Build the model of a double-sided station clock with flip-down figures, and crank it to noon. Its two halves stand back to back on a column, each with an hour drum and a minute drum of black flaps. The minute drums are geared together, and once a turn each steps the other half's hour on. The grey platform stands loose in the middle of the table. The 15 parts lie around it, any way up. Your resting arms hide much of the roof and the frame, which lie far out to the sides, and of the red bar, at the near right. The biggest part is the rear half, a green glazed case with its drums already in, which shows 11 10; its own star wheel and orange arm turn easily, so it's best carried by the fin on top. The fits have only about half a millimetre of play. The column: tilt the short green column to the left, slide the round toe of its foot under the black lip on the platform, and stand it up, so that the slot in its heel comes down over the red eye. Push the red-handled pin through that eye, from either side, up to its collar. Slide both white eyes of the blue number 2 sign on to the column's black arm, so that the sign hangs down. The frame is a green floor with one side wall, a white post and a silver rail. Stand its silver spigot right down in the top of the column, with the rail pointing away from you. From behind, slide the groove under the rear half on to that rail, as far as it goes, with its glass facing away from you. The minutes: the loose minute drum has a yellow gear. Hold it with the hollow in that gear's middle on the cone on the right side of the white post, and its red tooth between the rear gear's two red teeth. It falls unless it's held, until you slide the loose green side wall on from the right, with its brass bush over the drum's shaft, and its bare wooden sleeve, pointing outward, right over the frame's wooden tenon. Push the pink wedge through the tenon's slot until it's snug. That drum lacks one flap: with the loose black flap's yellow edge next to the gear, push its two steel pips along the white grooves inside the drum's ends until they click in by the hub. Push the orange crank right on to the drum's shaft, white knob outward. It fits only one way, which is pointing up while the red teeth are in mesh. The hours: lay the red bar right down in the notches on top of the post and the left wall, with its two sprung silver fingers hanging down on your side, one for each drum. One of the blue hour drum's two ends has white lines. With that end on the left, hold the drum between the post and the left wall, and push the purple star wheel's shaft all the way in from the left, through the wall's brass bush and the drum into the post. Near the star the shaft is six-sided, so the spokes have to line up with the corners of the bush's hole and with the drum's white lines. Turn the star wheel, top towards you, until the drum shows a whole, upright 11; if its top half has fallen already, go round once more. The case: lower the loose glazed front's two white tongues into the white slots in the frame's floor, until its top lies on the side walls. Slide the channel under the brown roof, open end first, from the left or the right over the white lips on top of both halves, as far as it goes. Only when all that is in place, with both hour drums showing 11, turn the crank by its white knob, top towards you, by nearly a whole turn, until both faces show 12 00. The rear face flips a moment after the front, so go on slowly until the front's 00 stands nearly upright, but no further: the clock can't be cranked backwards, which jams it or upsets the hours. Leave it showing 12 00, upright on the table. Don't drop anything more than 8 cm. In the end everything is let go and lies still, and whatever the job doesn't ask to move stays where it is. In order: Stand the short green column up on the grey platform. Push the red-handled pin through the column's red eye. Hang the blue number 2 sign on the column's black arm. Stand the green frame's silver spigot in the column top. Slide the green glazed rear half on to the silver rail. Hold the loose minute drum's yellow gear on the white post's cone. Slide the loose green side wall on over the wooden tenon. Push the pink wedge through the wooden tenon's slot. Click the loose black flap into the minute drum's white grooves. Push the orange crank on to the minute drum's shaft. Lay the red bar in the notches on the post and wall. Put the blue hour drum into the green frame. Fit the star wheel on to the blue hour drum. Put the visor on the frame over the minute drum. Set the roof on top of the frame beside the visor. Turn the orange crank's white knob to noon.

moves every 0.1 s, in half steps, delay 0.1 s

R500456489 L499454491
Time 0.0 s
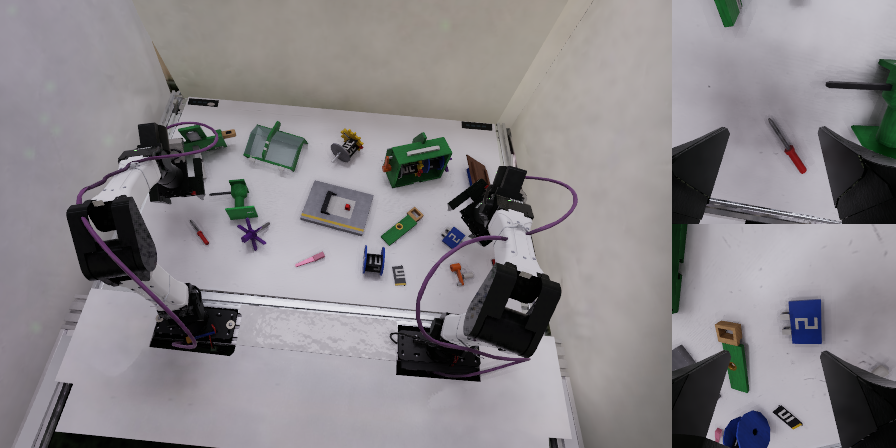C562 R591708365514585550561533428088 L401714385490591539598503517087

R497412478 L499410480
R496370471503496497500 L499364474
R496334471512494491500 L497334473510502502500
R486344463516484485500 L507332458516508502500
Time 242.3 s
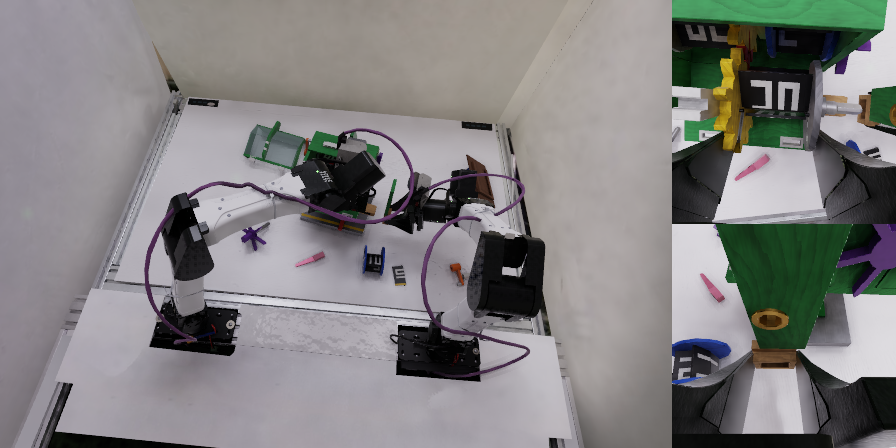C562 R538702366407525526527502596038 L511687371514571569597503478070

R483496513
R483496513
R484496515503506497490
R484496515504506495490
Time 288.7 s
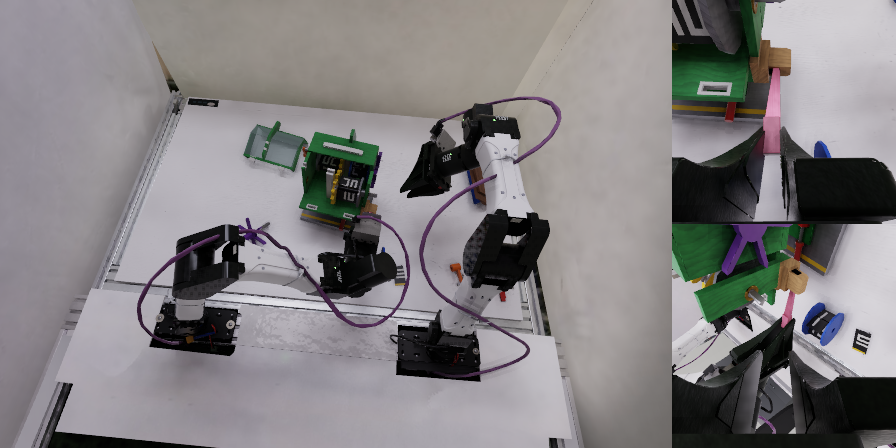C562 R546677369431571515571570492026 L525703353522527594597498478014

L498504506
L497502503
L497502503
L500500500500500500490
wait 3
L498502499
hold
L498504499
L496506499
L496506499
L496508499
L497506501
L497506503
L496506505
L497506508
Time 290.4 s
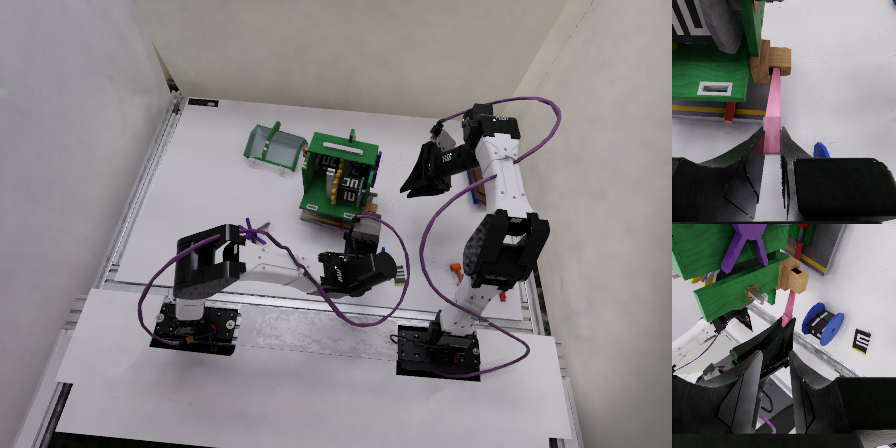C562 R546677369431571515571570492026 L525703353522527594597498478014

L499504508
L498504510
L498504510
L498504510
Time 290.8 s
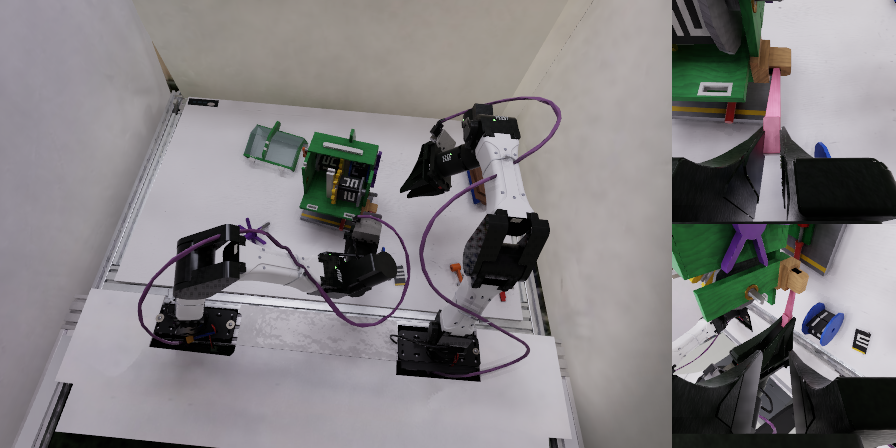C562 R546677369431571515571570492026 L525703353522527594597499477014

L498504510
L499504508
L499504508
L498504510
L498504510
L499504508
L501504504499496497490
L502504501501492498490
L502504494503488499490
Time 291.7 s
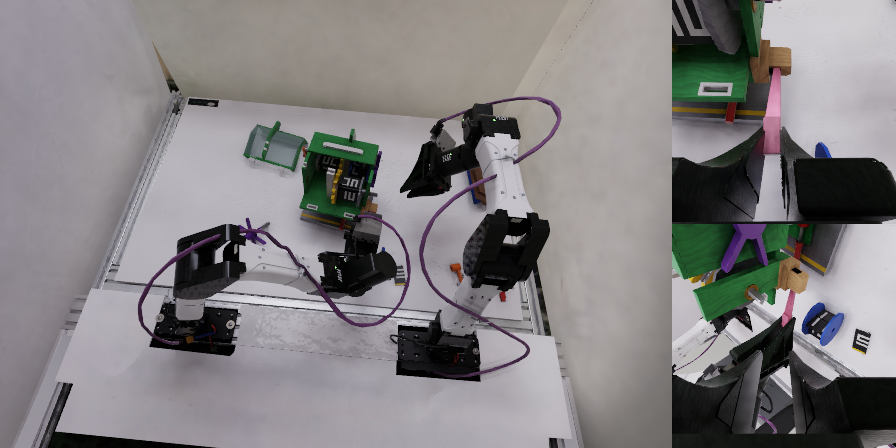C562 R546677369431571515571570492026 L525703354522527594597499478014

L503504491503486499490
L501504492503490499490
L498504493501494498490
L496502494
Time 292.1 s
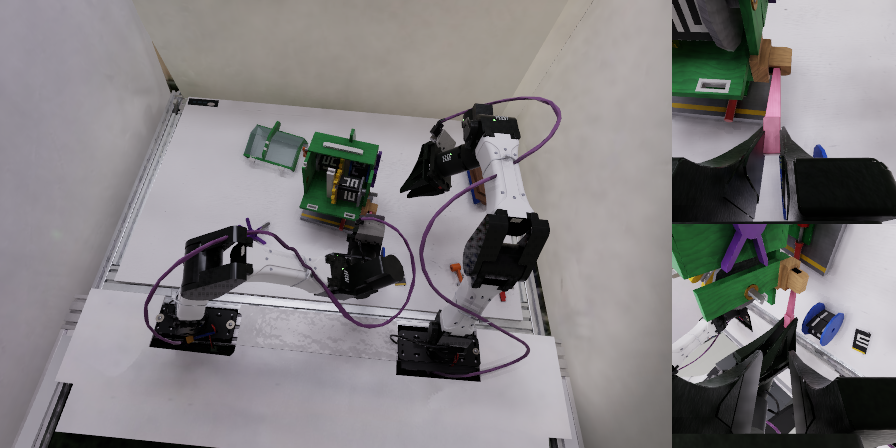C562 R546677369431571515571570492026 L526704353517526595598499482014

L496500494
L496500494
L496498492
L498498493
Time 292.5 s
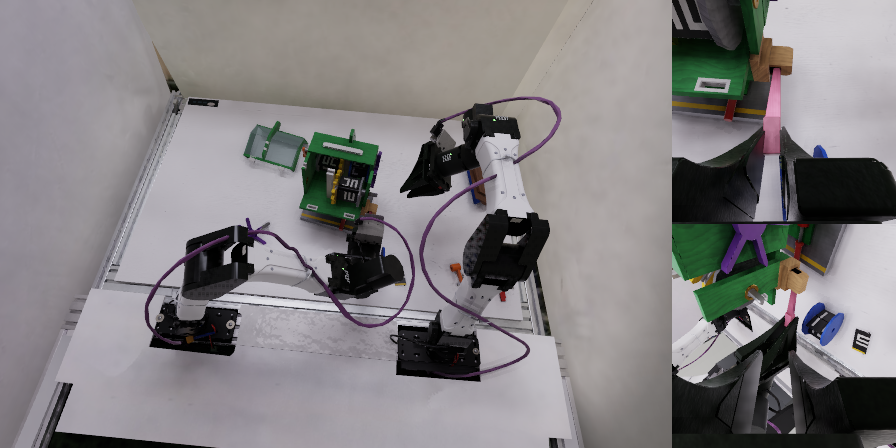C562 R546677369431571515571570492026 L526704353517526595599498483014

L496498492
L496498492
L498498493
L498498493
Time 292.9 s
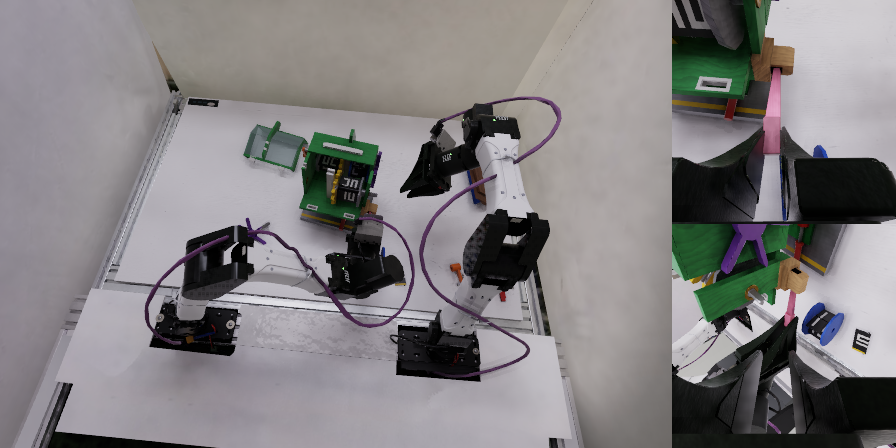C562 R546677369431571515571570492026 L525705353516526595599498484015

L501496496
L503494499
L502494501
L502494501
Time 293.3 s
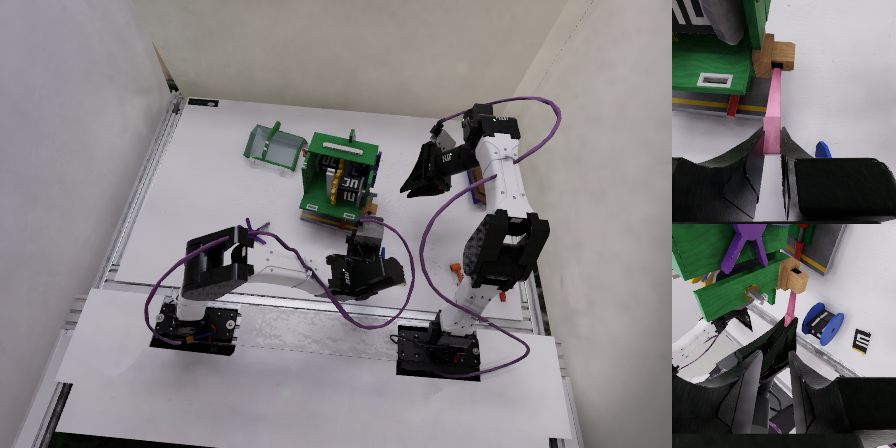C562 R546677369431571515571570492026 L525705353516527595599500483015

L502494501
L504496499
L504496499
L504496499
L504496501
L504496501
L502496501
hold
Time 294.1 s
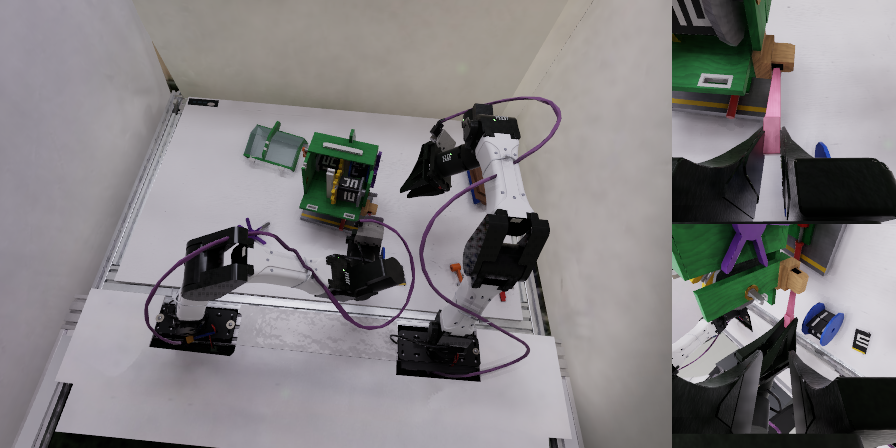C562 R546677369431571515571570492026 L525705353516526595599499484015

hold
hold
L501498504
L502498507
L501498509
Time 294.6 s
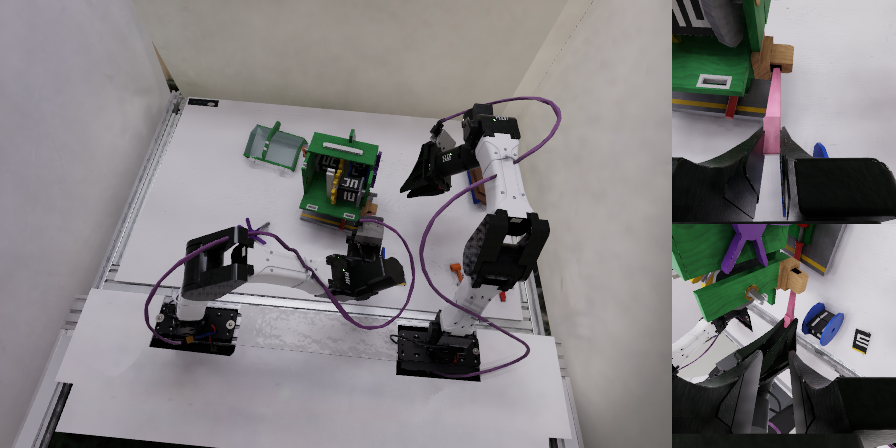C562 R546677369431571515571570492026 L525704353516526595599498484015

L500500513
L501500515
L500502517
L498502516
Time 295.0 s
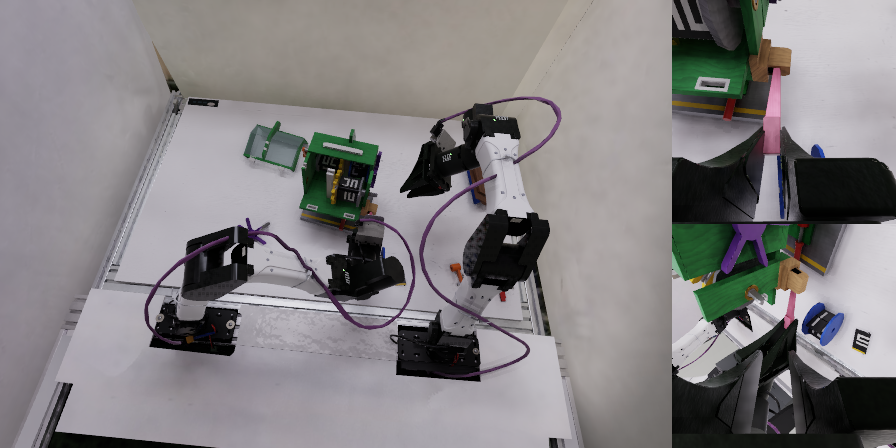C562 R546677369431571515571570492026 L526704353517525595599498483015

L499504515
L499504515
L499504515
L499504515
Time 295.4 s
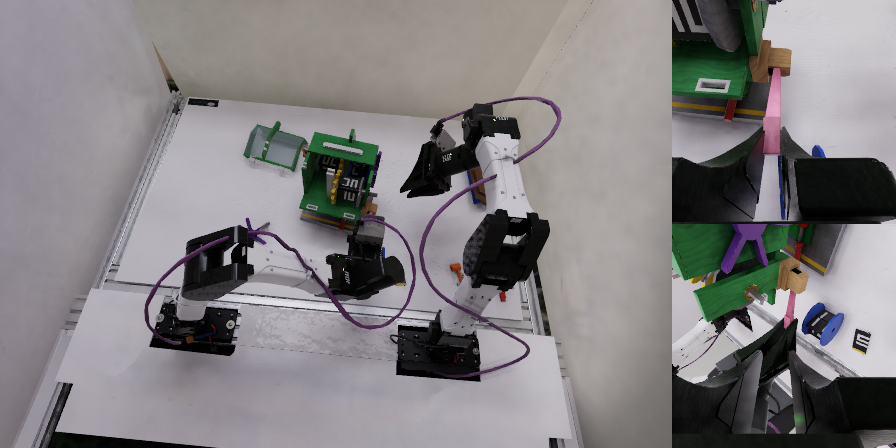C562 R546677369431571515571570492026 L526704353517525595599499483015

L499504515
L500500500500500500490
hold
hold
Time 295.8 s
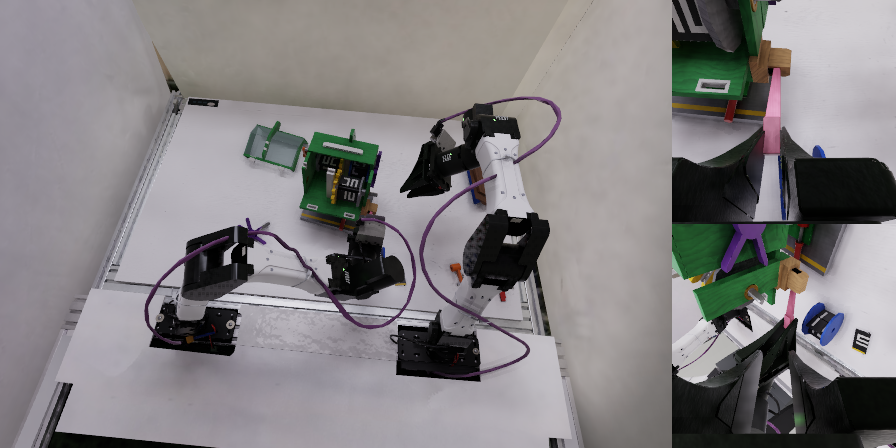C562 R546677369431571515571570492026 L526704353517525595598499483014

hold
L499502497
L497504497
L497504497
L495506496
L494508498
L494508498
L494508500
L495508502
L494506504
L496506505
L495506507
L497506509
L497506509
L497506509
L497506509
L497506508
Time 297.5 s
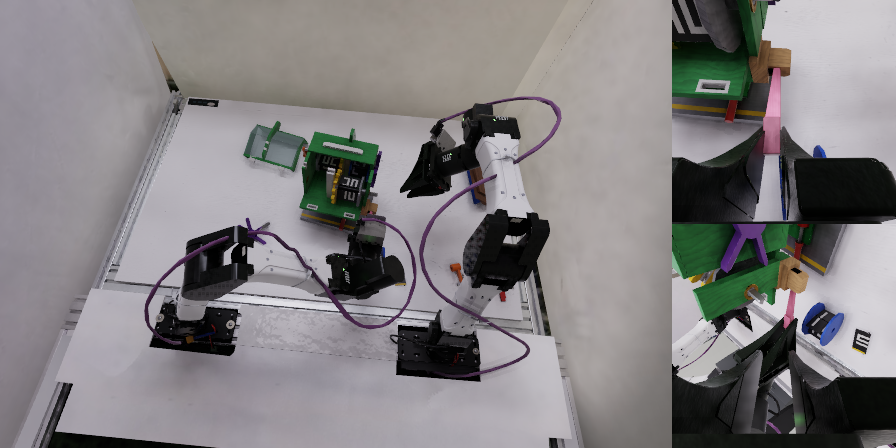C562 R546677369431571515571570492026 L526703353517525595598500482014

L497506509
L497506508
L497506509
L497506509
L497506503
L496506499497498497490
L498504495497496497490
L497504490496496499490
L496504492
L495504492
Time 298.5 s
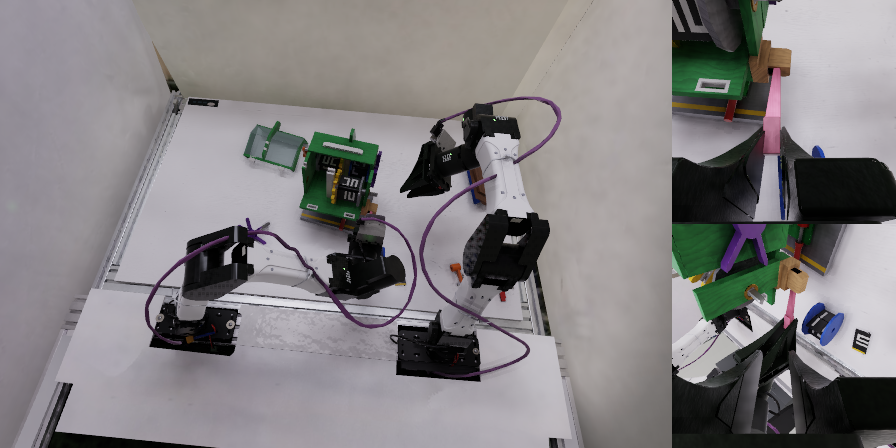C562 R546677369431571515571570492026 L526703353516526595599499483015

L495506492
L495506492
L494506494
L494506494
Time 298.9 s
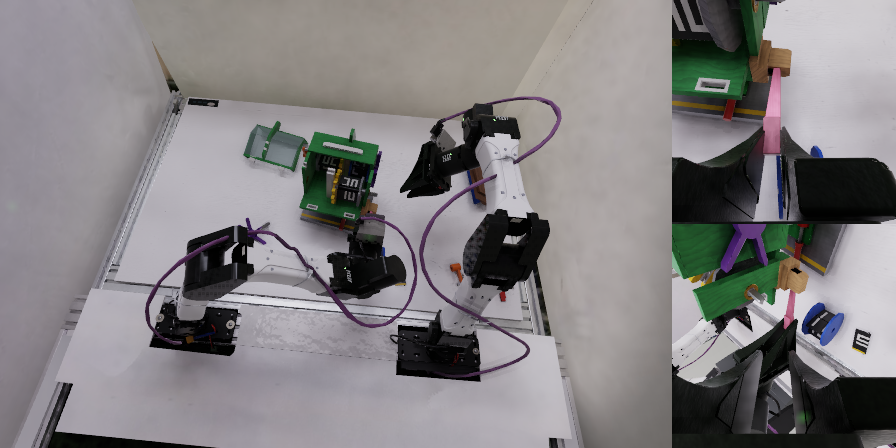C562 R546677369431571515571570492026 L526703353516526595599497484015

L494506494
L494506494
L496504494
L498504495
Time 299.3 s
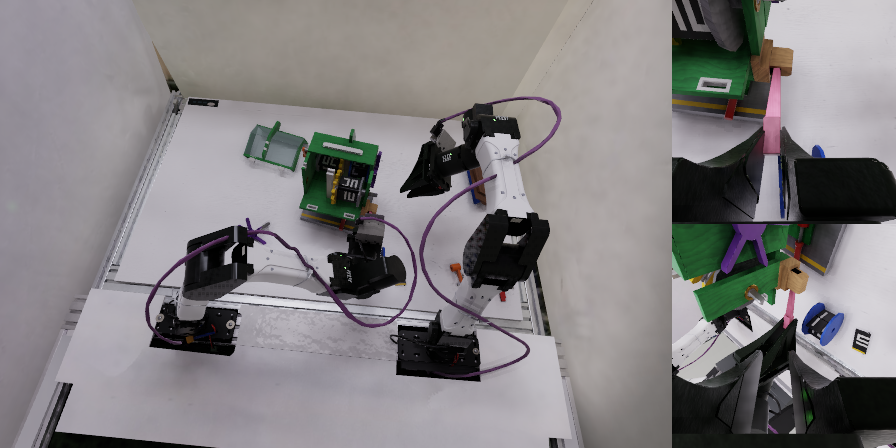C562 R546677369431571515571570492026 L526704353515527595599498485015

L499502496
L502500494
L502500494
L501500496
hold
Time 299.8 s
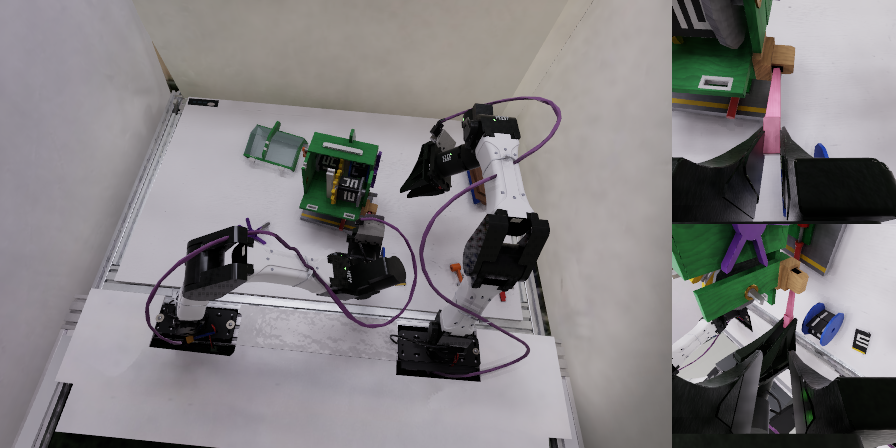C562 R546677369431571515571570492026 L525704353515527595599499484015

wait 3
L500502500
L502504501498498499490
L501506503
L501506503
L499500504
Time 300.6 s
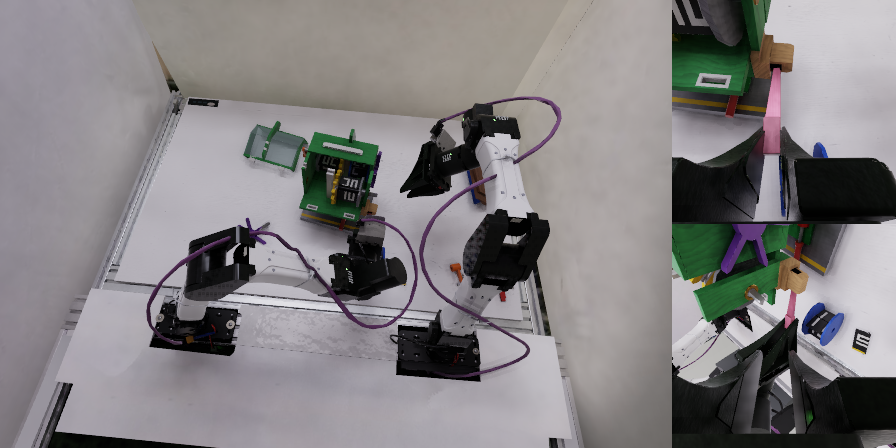C562 R546677369431571515571570492026 L526705353515527595599499485015

L499494504
L499490504
L501488504
L501492504
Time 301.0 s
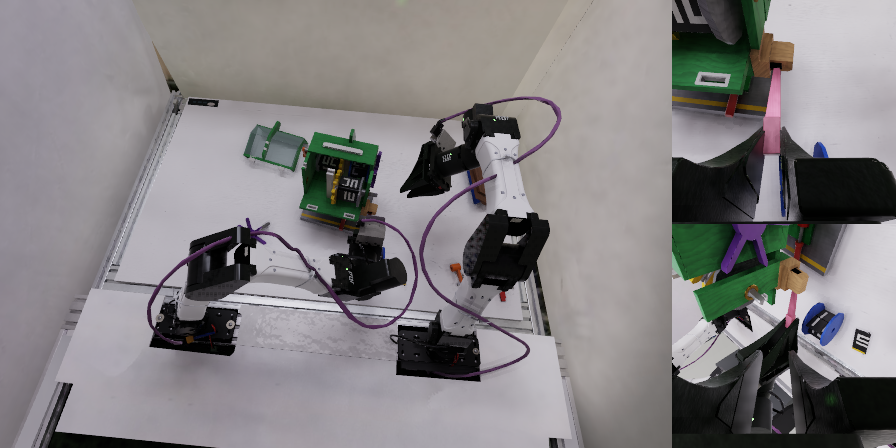C562 R546677369431571515571570492026 L526705352515527595599500485015

L498496506
L496502505
L495504507
L495502507
L495498507
L497494508
L497492508
L497494508
L497496508
L497500509
L497502509
L498500512
L499500515
L498498516
L500498517
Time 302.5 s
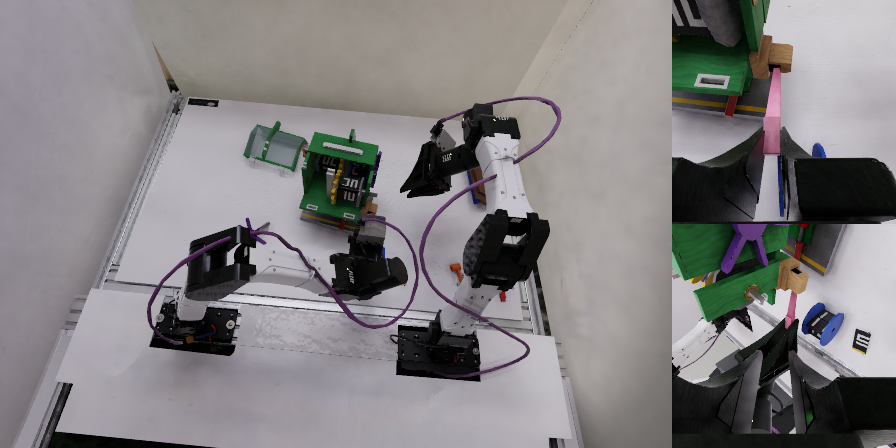C562 R546677369431571515571570492026 L526704353515527595599499485015

L500498517
L501500515
L502500513
L502500513
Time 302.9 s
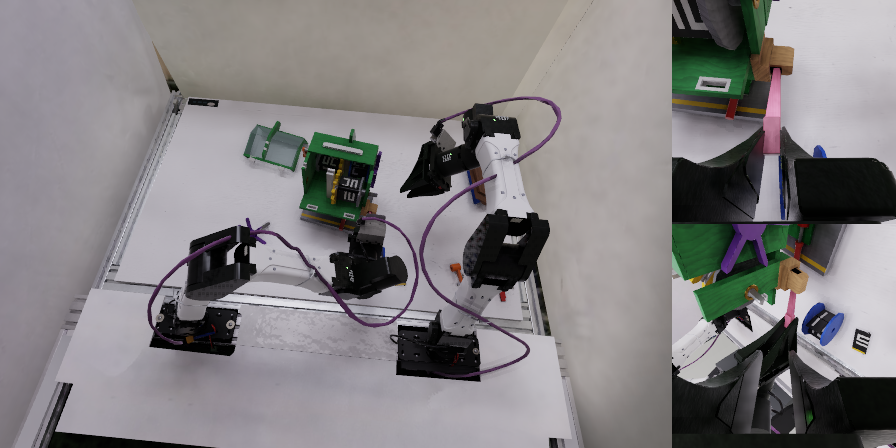C562 R546677369431571515571570492026 L526704353514527595599500485015

L502498511
L500498511
L501498509
L502498505
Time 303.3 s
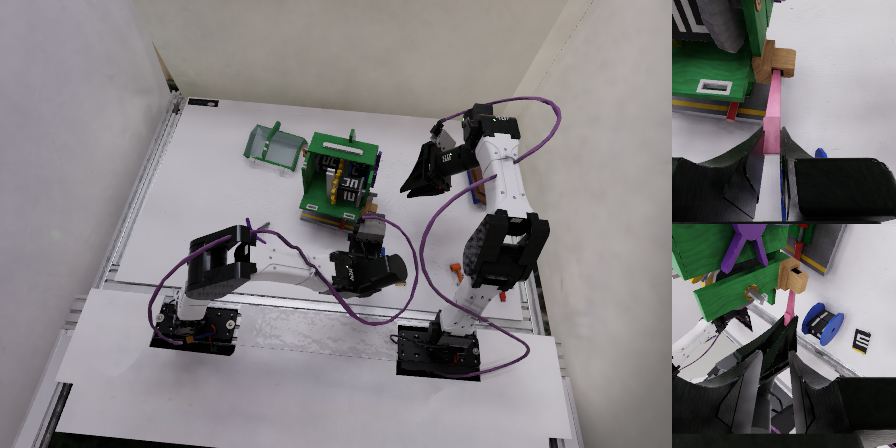C562 R546677369431571515571570492026 L525704354514527595599500486015

L504500501
L504500499
L504500499
L503500499
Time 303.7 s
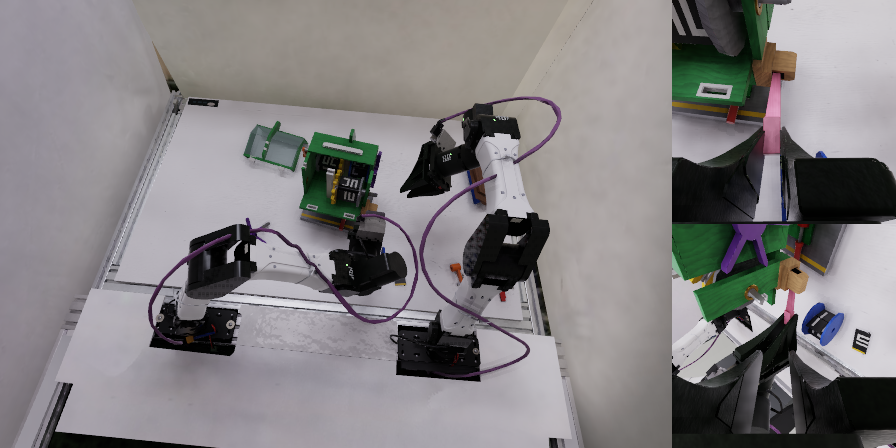C562 R546677369431571515571570492026 L526704355514527595599500486015

hold
hold
hold
hold
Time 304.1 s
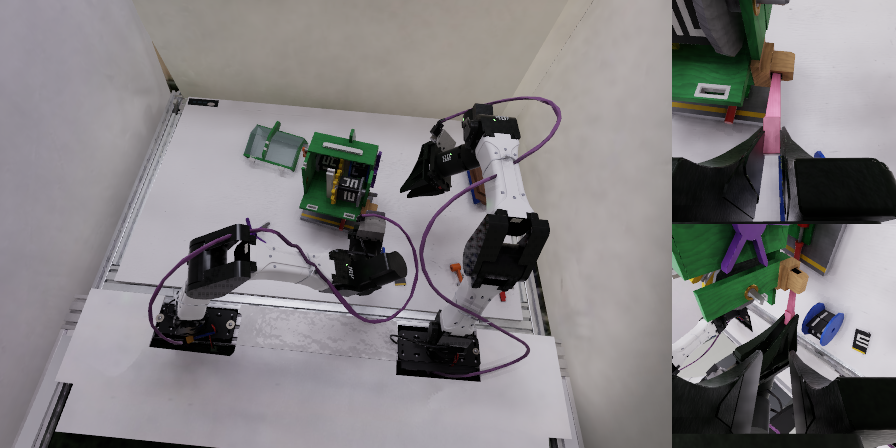C562 R546677369431571515571570492026 L526704355514527595599499486015

hold
L499498504
L499498508501498498490
L499498515
L500496519
L499496521
L499496521
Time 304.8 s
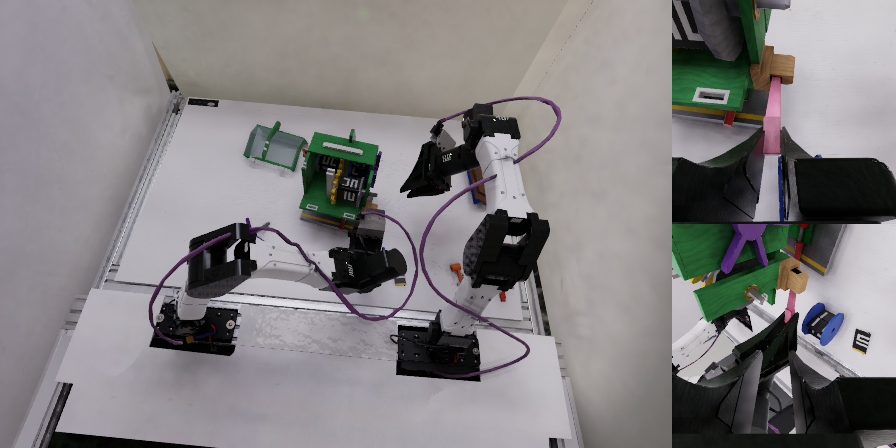C562 R546677369431571515571570492026 L526704357514528595599498486015

L501496522503496499490
L501496522
L500494523504494499490
L499494525504494499490
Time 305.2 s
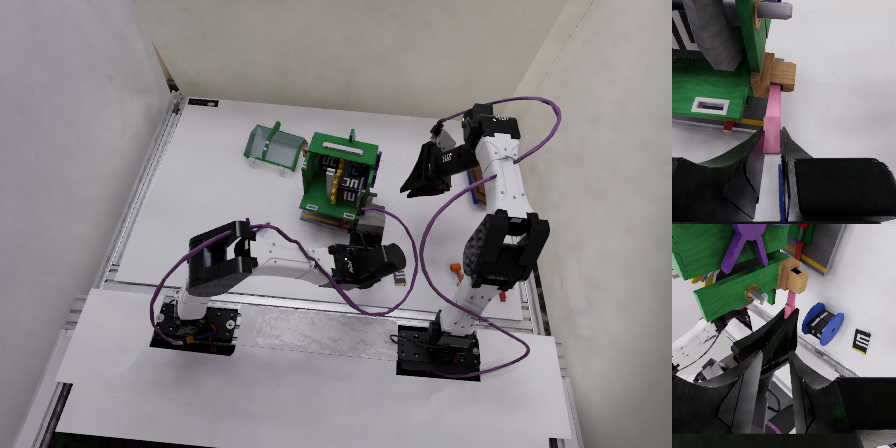C562 R546677369431571515571570492026 L526704359514528595599498486015

L499492525504494499490
L497492526504494499490
L496492528504494499490
L496490528504494499490
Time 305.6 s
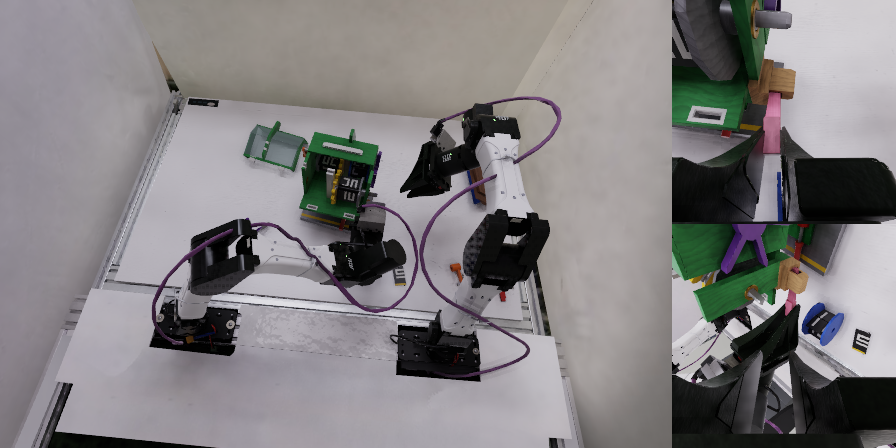C562 R546677369431571515571570492026 L527704361514528595599498486015

L495490530504492499490
L495490532504492499490
L495490530504492499490
L494490528505492498490
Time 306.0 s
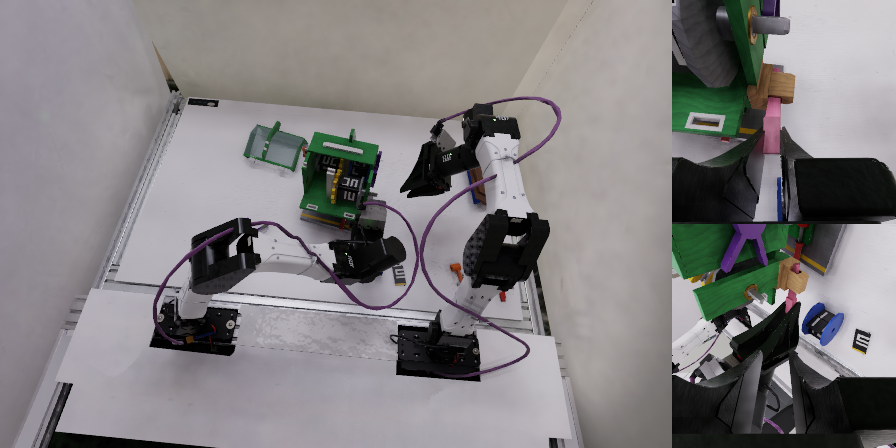C562 R546677369431571515571570492026 L527704362514528595599498485015

L494490528503492497490
L495490526504492495490
L493490525504492495490
L493490525504492495490
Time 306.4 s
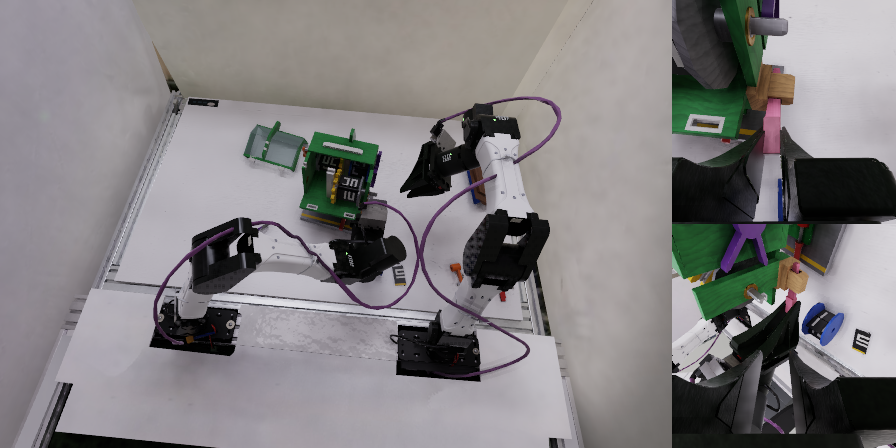C562 R546677369431571515571570492026 L527704362514527595599499485015

L494490523504492495490
L500500500500500500490
hold
hold
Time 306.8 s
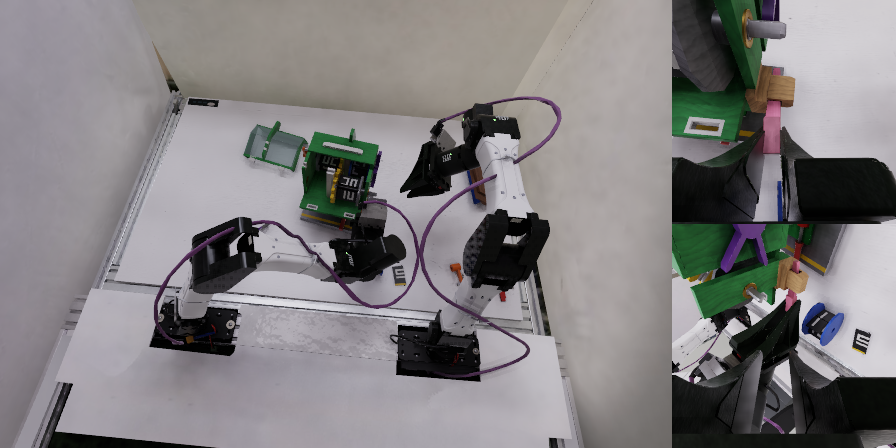C562 R546677369431571515571570492026 L527704363514527595599499485015

hold
R505514487493514495540
R509528476487526489540
R513542464480538484538
R517544466480546480512
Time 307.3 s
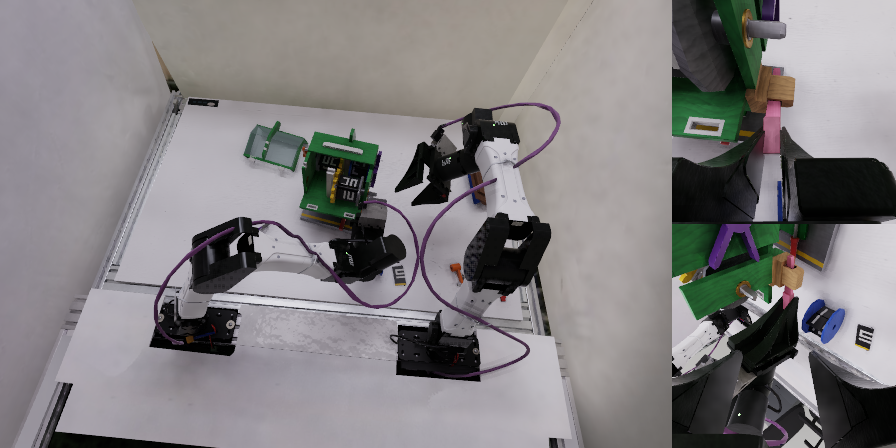C562 R546679366433573515571568484067 L527704363514527595599499485015

R518546473480548478508
R520552475478550477500
R520554475478550477500 L499500502500500500516
R520556475477552477500 L499500502500500500516
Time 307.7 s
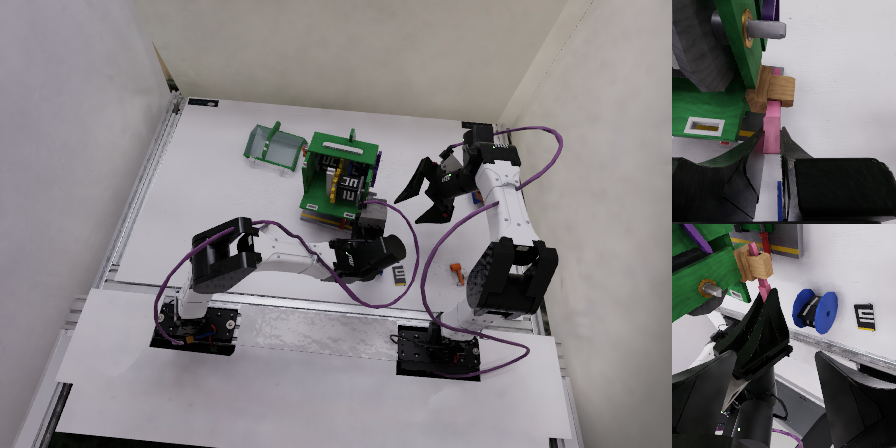C562 R548685359444581520571559462077 L527704363514527595599499485015

R520556473477552477500 L499500502500500500515
R518556473477550475500 L503500492
R519558471477550475500 L496496464
R519558471477550475500 L489490441
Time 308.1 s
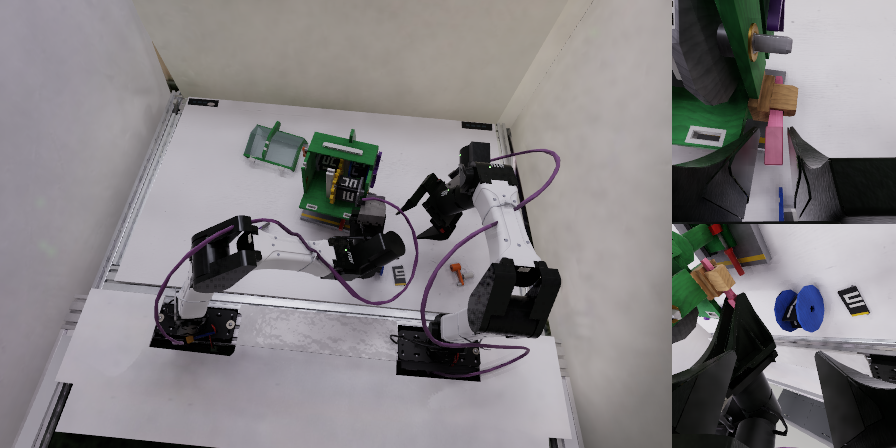C562 R550692353458588521565546440077 L527704365513527595599498487029

R520558469477552477500 L482484419
R520558469477552477500 L474476408
R522558468475552476500 L471472432
R523558466475552474500 L471472462
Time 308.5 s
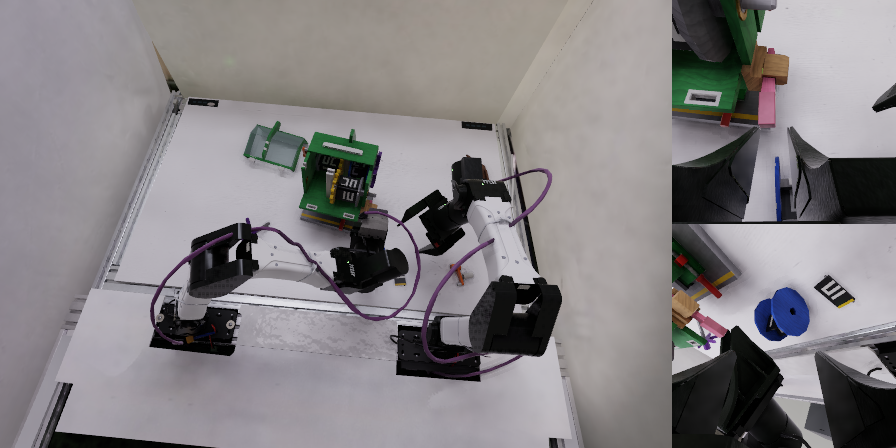C562 R552698347471594519553532422077 L527704354516528595599500484029

R524558464475552474500 L478464490494506498500
R522560461475552474500 L488452498489522496500
R521562461475554474500 L496436499481534493500
R516566461473554473500 L504430499478544490500
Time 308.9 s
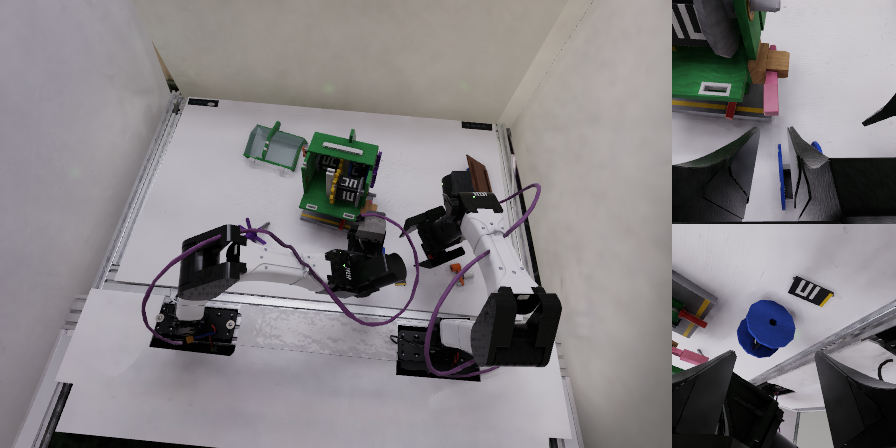C562 R553705341483598513536518408077 L525700353519530593598498481029

R503578463475550474500 L517436495476548489495
R489588466477548475500 L519456488477550494495
R486584474480542478500 L519476481479546499500
R496560488487532483500 L521476478479548499500
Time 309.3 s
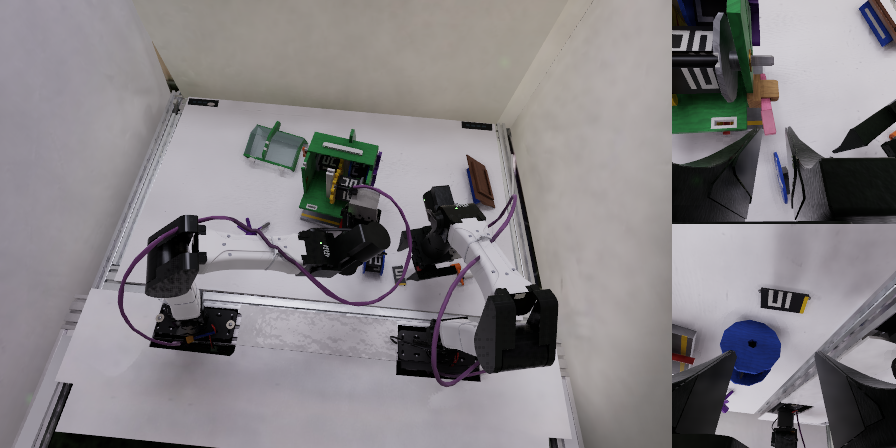C562 R551715334494600503518504402077 L526688356536536586593489466025

R509538499493522485500 L521466478478550496500
R515524501496514488500 L520452480475554493500
R515522495496506488500 L520436480474556491500
R514522490493504489500 L520444475480546491500
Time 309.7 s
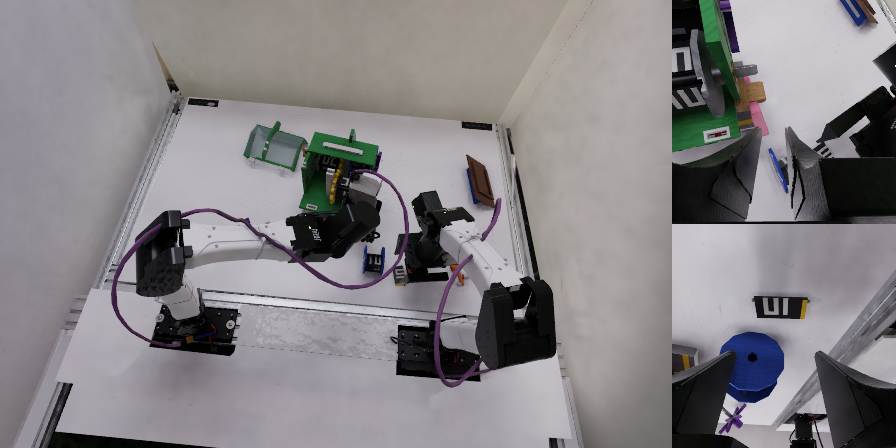C562 R550718335497600501508502400077 L528685357551544574586484451025

R512520490493502489500 L518448468481546493500
R510518489493500491500 L515460463482544496500
R507512492496500494500 L514462467482542496500
R506506496 L510466472485532495500
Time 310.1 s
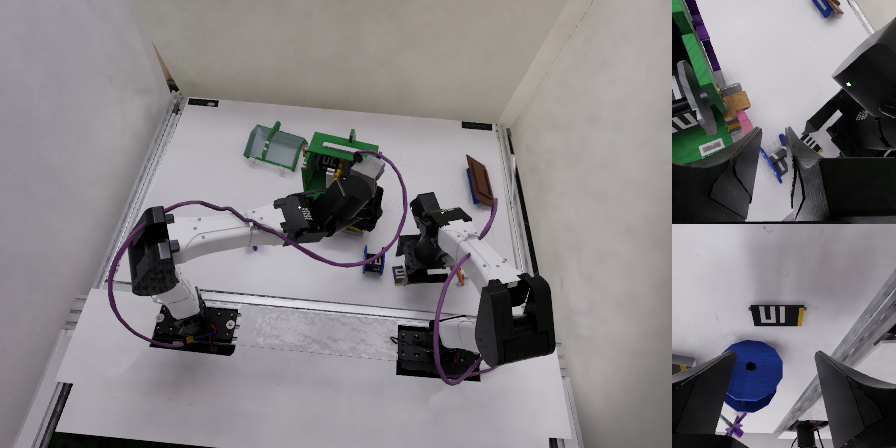C562 R551720334501600499506499400077 L530679357563548561576476440025

R503502497 L509468469487530495500
L509470469489528496500
L508468473489528494500
L508468477489526494500
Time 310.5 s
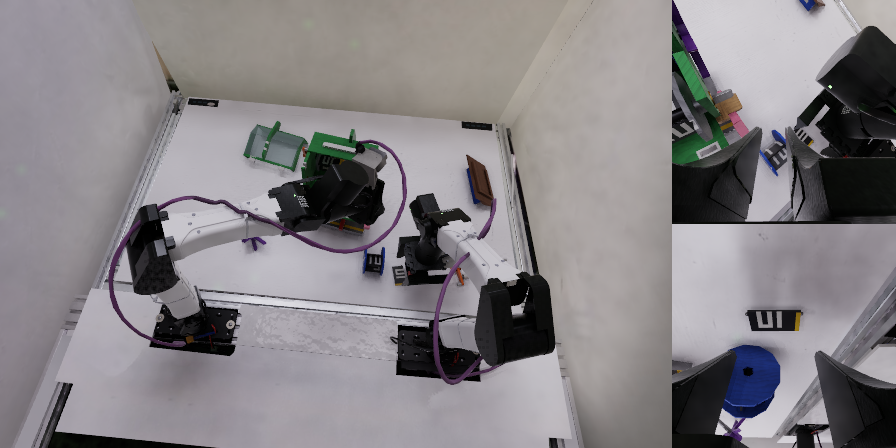C562 R552721334502600499506499400077 L531675357569549552570472434025

L506472477489526494500
L509474476489526496500
L509482474491522497500
L508490473492518497500
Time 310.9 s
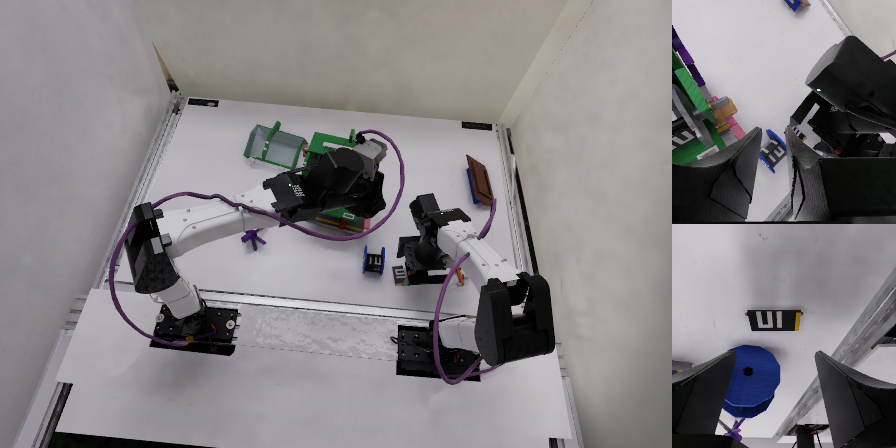C562 R552721334502600499506499400077 L532671357574549546565468431025

L507502475494516500500
L504506476496514501500
L505504481496512501500
L504504482496510501500
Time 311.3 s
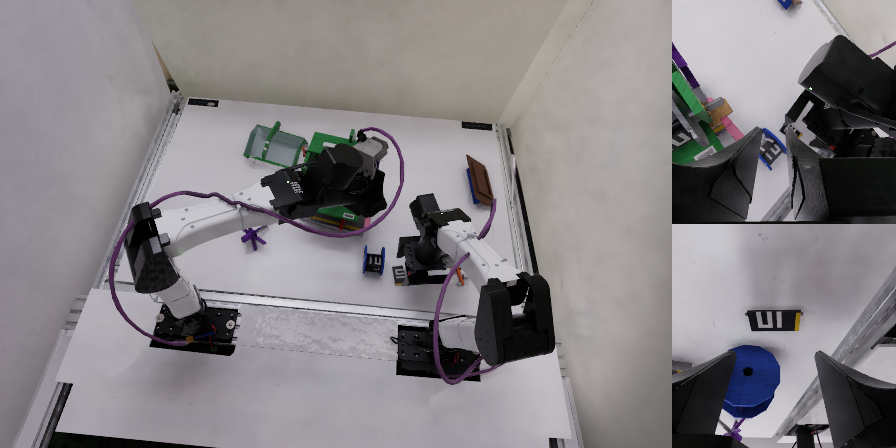C562 R552721333502600499506499400077 L532670356576549543562466429025

L504504484497508501500
L502502488
L503500492
L502500494
